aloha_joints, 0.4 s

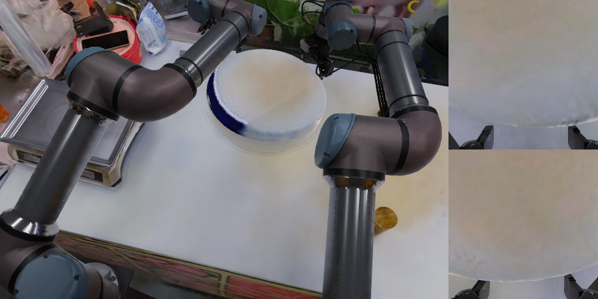R joints 96 -22 25 -92 -88 53, 861 -125 28, -2 2 -100, 73 68 0, 88. L joints 72 -25 31 -92 -98 -66, 846 179 34, -10 -11 -99, -76 65 0, 87. Camera 2 22 851, 49 10 -86, 22 -98 2
[1.259, -0.434, 0.535, -1.604, -1.711, -1.156, 0.99, 1.669, -0.381, 0.441, -1.608, -1.535, 0.927, 1.00]

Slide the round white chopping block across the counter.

[1.262, -0.501, 0.688, -1.687, -1.728, -1.152, 1.00, 1.667, -0.428, 0.547, -1.656, -1.518, 0.927, 1.00]
